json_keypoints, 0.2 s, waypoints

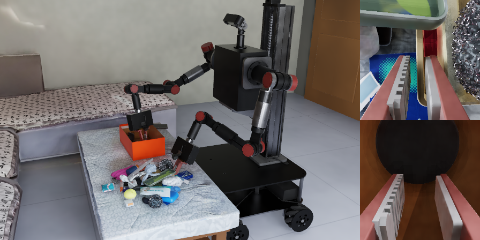R 497 -151 67, -10 25 -96, 93 38 0, 21. L 440 220 42, 49 11 -87, 21 -98 0, 10. Camera 943 1677 869, -32 -88 -34, -94 34 0
{"right": {"points": [508.9, -180.7, 182.9, 477.5, -158.4, 67.4, 515.8, -142.7, 67.4]}, "left": {"points": [381.6, 207.6, 145.6, 443.2, 205.7, 41.6, 436.8, 235.2, 41.6]}}

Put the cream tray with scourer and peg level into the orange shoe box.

{"right": {"points": [509.0, -180.5, 182.9, 478.1, -158.2, 67.4, 515.3, -142.9, 67.4]}, "left": {"points": [382.2, 207.6, 144.1, 442.7, 210.9, 40.1, 438.4, 230.4, 40.1]}}
